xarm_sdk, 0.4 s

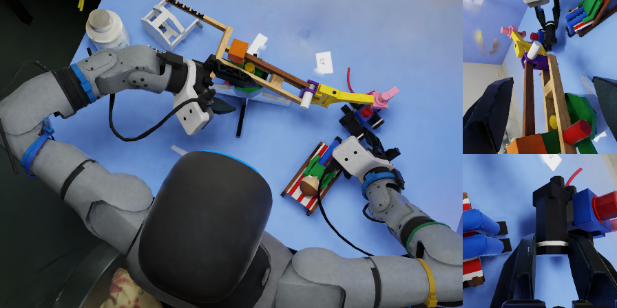R 305 -168 51, 74 41 -53, 67 -44 60, 24. L 246 55 207, 22 -84 -50, -48 35 -80, 64. Camera -14 -32 1008, 20 8 -98, 36 -93 0
right.set_servo_cartesian([305.4, -167.8, 51.5, 131.4, -37.3, 90.9])
right.set_gripper_position(249)
left.set_servo_cartesian([246.4, 55.4, 206.7, -121.6, -19.0, -154.2])
left.set_gripper_position(669)

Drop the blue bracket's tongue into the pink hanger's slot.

right.set_servo_cartesian([305.6, -168.3, 50.4, 131.4, -36.8, 90.8])
right.set_gripper_position(557)
left.set_servo_cartesian([246.5, 55.5, 206.7, -121.7, -19.0, -154.3])
